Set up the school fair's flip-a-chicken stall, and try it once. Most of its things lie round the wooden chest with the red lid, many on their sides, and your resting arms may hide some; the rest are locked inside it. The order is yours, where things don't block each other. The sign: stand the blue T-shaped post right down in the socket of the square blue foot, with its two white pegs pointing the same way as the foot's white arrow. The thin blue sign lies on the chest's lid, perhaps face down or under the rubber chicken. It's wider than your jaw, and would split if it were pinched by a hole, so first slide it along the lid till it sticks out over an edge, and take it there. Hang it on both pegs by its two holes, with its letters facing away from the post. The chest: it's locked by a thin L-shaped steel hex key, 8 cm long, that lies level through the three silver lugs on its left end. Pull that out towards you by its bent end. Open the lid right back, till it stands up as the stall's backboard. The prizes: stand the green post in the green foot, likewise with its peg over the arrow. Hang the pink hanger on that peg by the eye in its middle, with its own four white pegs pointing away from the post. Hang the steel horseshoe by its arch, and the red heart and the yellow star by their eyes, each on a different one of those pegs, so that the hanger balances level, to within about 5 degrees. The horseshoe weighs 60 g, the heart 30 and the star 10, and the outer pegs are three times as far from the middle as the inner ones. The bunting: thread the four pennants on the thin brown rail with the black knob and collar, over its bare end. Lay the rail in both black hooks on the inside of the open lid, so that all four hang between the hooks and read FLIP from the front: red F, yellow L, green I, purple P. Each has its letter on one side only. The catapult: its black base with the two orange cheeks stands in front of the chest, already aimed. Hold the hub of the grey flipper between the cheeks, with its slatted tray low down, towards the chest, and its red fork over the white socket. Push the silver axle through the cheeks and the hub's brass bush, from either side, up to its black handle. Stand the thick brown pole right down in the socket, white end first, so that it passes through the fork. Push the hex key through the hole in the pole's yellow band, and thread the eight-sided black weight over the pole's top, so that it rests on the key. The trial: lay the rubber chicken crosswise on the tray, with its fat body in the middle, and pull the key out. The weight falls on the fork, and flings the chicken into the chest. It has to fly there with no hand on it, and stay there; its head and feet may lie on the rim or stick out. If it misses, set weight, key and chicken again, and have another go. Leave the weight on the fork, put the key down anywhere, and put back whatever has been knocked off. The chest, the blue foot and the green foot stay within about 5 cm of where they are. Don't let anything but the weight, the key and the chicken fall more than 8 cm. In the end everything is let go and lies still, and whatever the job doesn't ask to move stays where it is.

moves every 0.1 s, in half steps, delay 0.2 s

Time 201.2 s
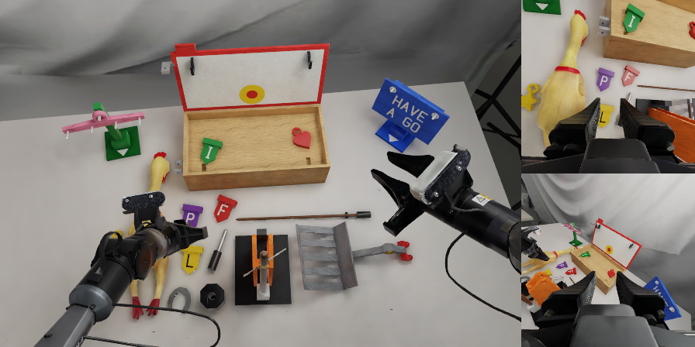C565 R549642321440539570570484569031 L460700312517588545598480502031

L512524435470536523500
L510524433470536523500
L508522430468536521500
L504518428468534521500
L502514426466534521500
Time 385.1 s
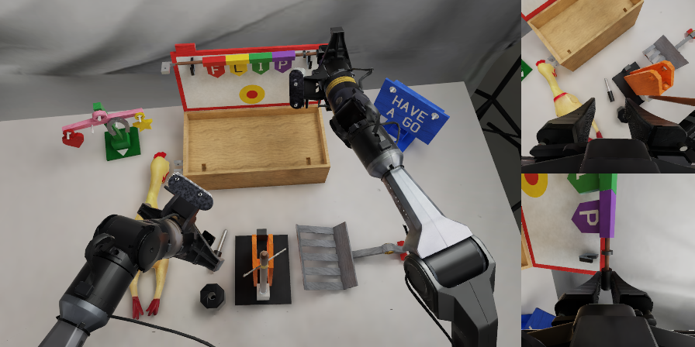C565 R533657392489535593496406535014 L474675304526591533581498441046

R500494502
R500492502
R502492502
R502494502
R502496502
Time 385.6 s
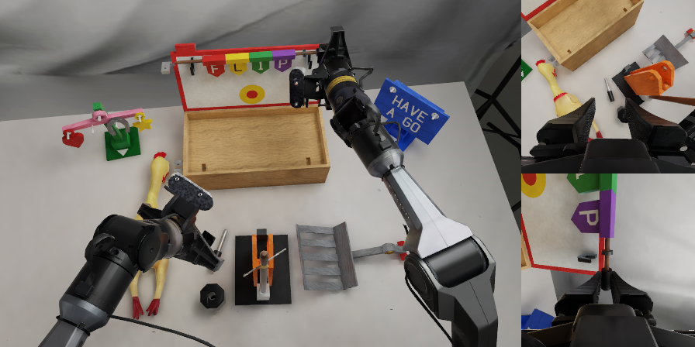C565 R533657393489535593496406535014 L474675304526591533581498441046

R502496502
R502496502
R502496502
R502494502
R502494502
R501502506
R501508510
R501512512
R501508510501500506490
R501504510503500506490
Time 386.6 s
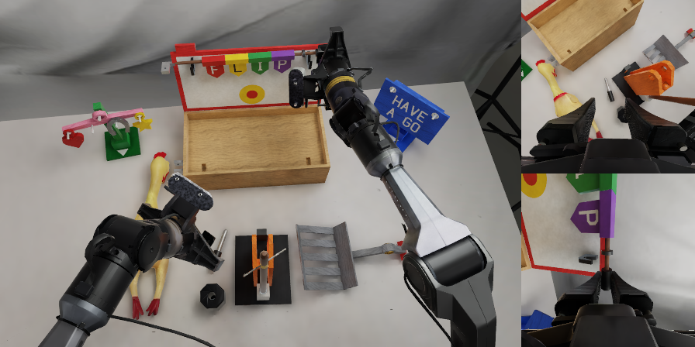C565 R533659393489536593496407536014 L474675304526591533581498441046

R501502512503500506490
R501504512503500506490
R501502512503500506490
R499496508503500506490
R499490506503498506490
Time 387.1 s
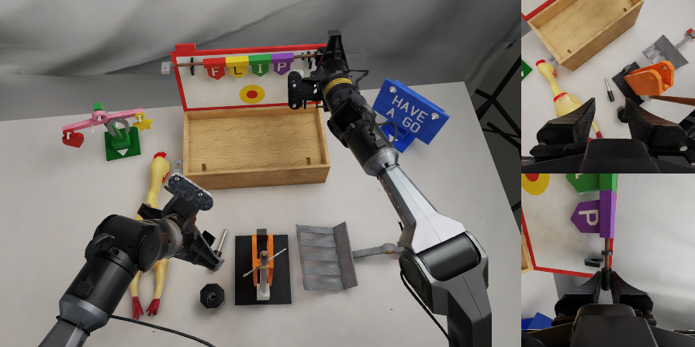C565 R533662395490536593496407536014 L474675304526591533581498441046

R500488504503498506490
R500488504503498506490
R500488504503500506490
R500488502503500506490
R500490502503500506490
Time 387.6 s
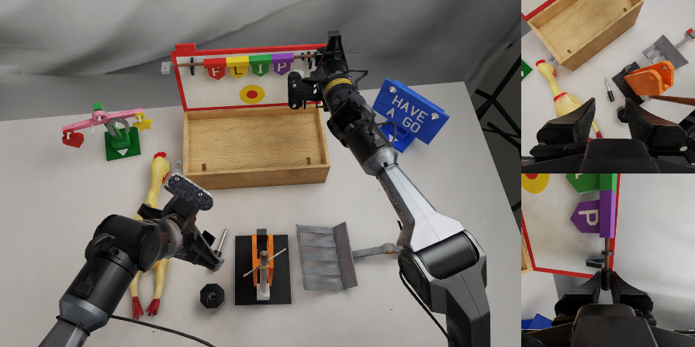C565 R533662395490536593496407536014 L474675304526591533581498441046

R500490502503500506490
R500490502
R498492502
R498492502
R498492502
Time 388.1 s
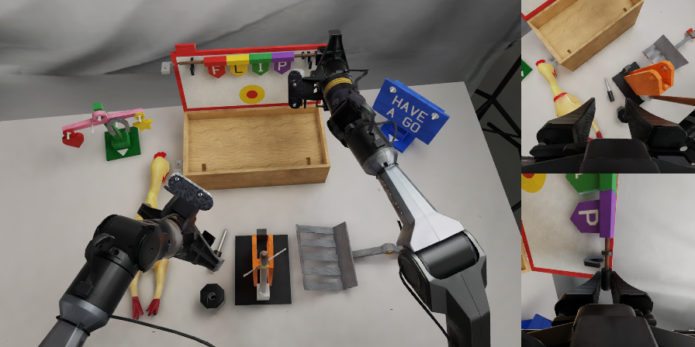C565 R533662395490535593497406535014 L474675304526591533581498441046

R498492502
R498492502
R498492502
R500494502
R500496502
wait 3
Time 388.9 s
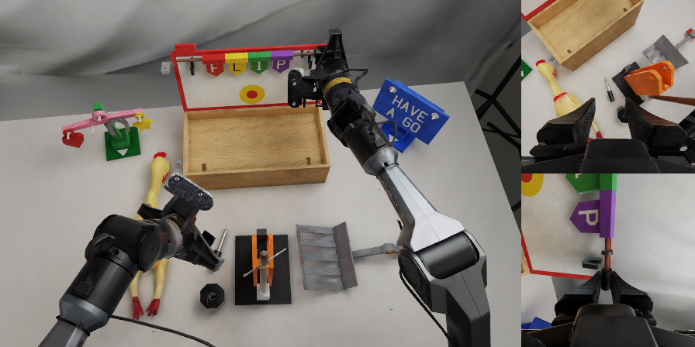C565 R533661396489534593499406534014 L474675304526591533581498441046

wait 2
R502504498
R502510496
R500518496
R501518494
R501510494
R501508494
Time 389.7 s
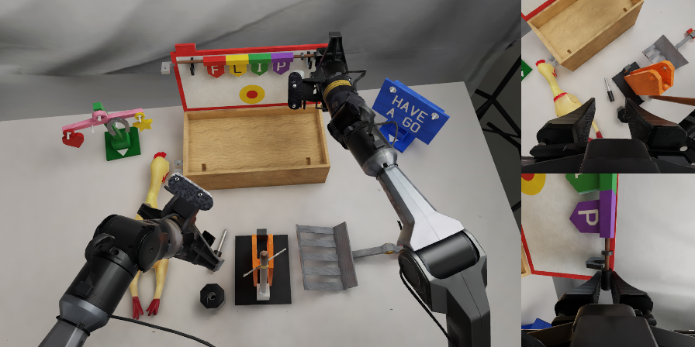C565 R533664396489534593499406534014 L474675304526591533581498441046

R499508494
R499504494
R499504492
R499508492
R499508492
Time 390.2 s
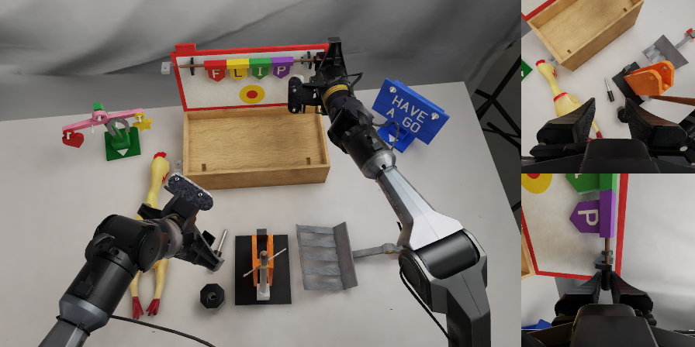C565 R533666395489534594499406534014 L474675304526591533581498441046

R499504494
R499504494
R499504494
R499504494
R499504494
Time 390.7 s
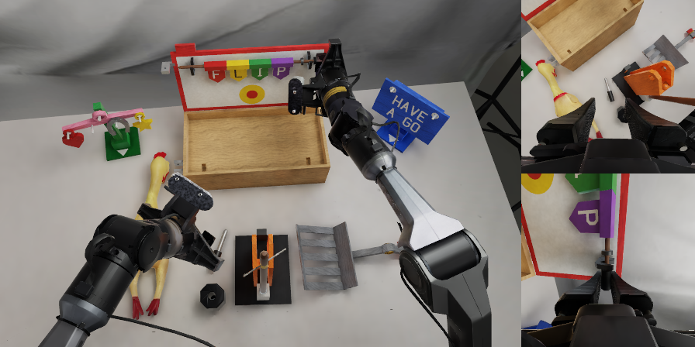C565 R533666395488533594500406533014 L474675304526591533581498441046

R499504494
R499502494
R498500496
hold
hold
hold
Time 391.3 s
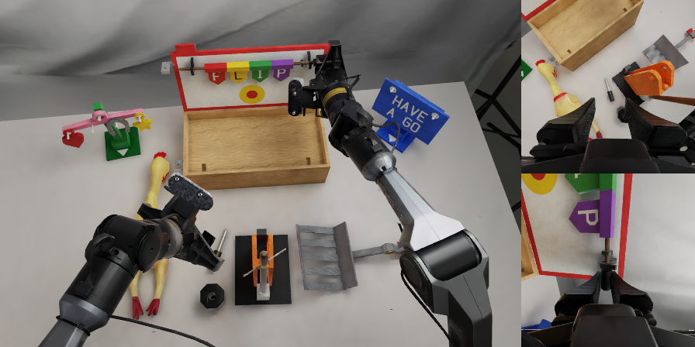C565 R533667395488534593499406534014 L474675304526591533581498441046

R500498498498500500515
R502498498498500500515
R500498498500500498512
hold
hold
hold
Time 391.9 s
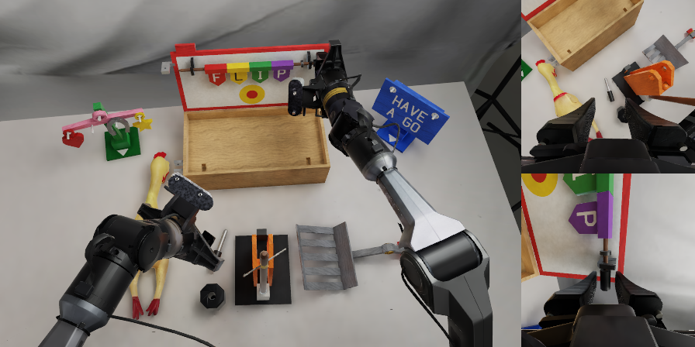C565 R533666395488534593500406534028 L474675304526591533581498441046

hold
R504496476
R506488454
R521490438494506497505
R532496433490510497505
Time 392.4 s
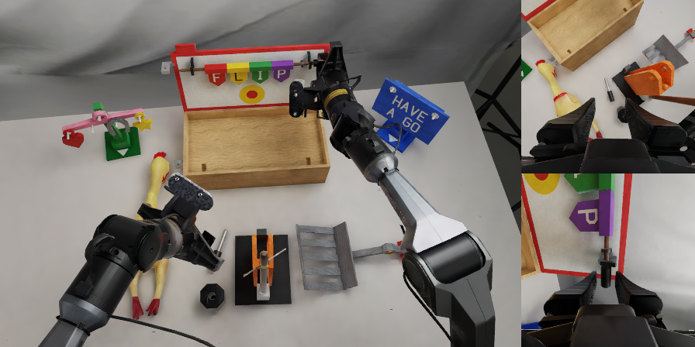C565 R534666391489535593499406535028 L474675304526591533581498441046

R551516440482516494500
R567534450479520492500
R570546458475522490500
R570554456471522489500
R568556452469520489500
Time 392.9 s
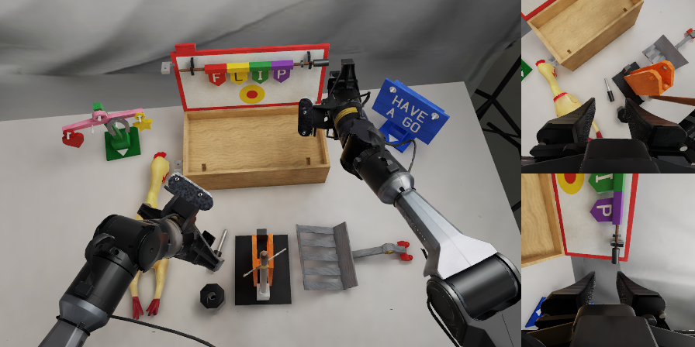C565 R541668378497544590498410544032 L474675304526591533581498441046

R564554451469518489500
R559554445469514491500
R555554441467512491500
R551554440466512493500
R546552436464510493500
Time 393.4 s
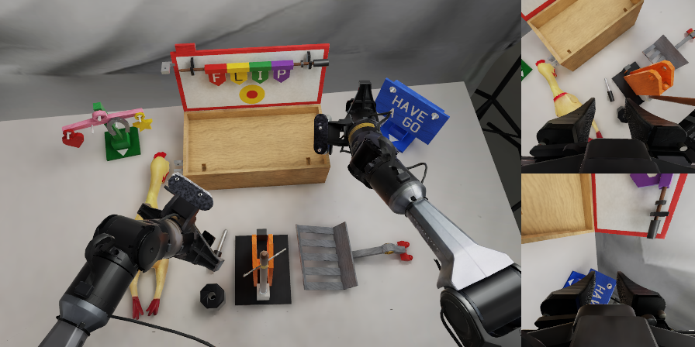C565 R552677367510561578498421562032 L474675304526591533581498441046

R540554429464508495500
R536552429464506495500
R532550427464504497500
R529548422462504497500
R525546424464502499500
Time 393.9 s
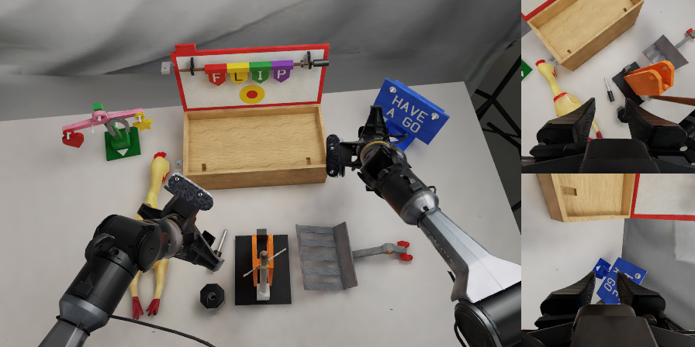C565 R559686353516577562499437578032 L474675304526591533581498441046

R519544419464500501500
R515544417462498501500
R513540419464498503500
R507538416463496505500
R504536412461496507500
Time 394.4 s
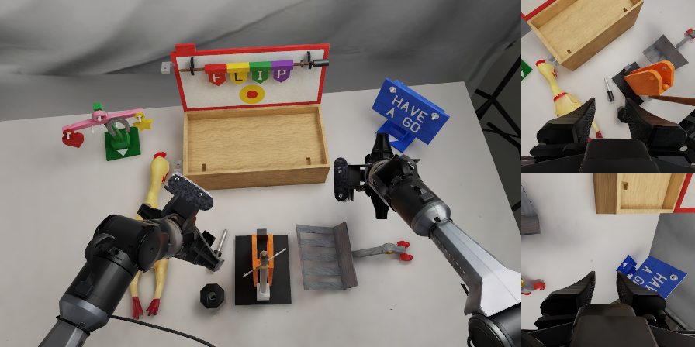C565 R562694337515589542500458591032 L474675304526591533581498441046

R501532416463494505500
R497530413463492507500
R496528411463492511500
R495524415465492511500
R491522423469492511500
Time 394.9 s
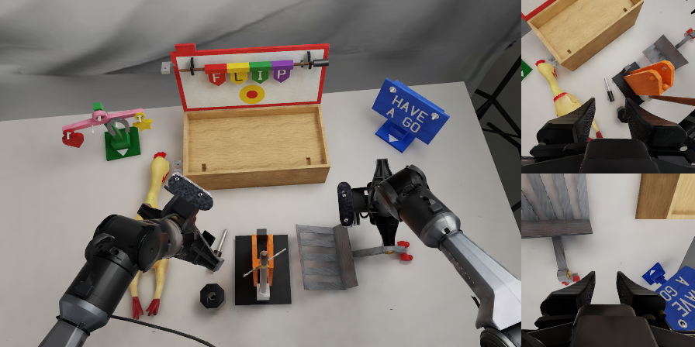C565 R562699321509597521497479598032 L474675304526591533581498441046

R490520433473492510500
R491518443477494510500
R492516451479494508500
R493514459481496508500
R496518472488496505500
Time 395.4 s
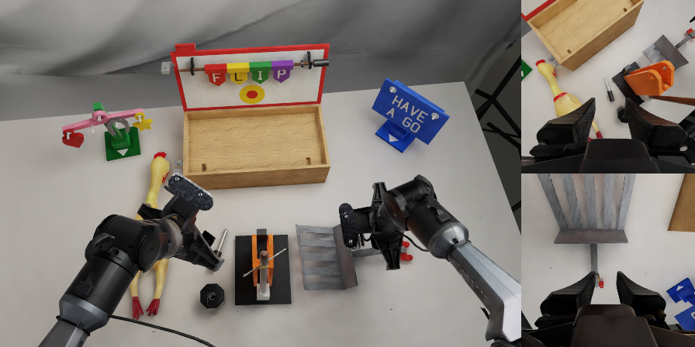C565 R559701309502600506494494600032 L474675304526591533581498441046

R500520482492498503500
R501522490494498501500
R500522496
R498524498
R498526498
